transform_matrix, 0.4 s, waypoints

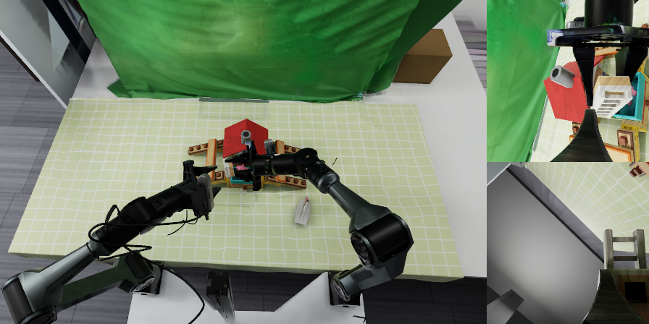R 286 52 222, 11 91 -39, -71 -20 -67, 31. L 219 89 279, 64 -58 -51, -71 -19 -68, 54. Camera -83 -6 977, 45 3 -89, 5 -100 0
right matrix: 0.694 -0.712 0.109 0.286 -0.352 -0.203 0.914 0.052 -0.628 -0.673 -0.392 0.222; gripper: 0.031
left matrix: -0.295 -0.712 0.637 0.219 -0.790 -0.193 -0.582 0.089 0.537 -0.675 -0.505 0.279; gripper: 0.054

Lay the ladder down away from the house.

right gripper: 0.000
left matrix: -0.290 -0.719 0.632 0.257 -0.786 -0.198 -0.586 0.059 0.546 -0.666 -0.507 0.250; gripper: 0.059
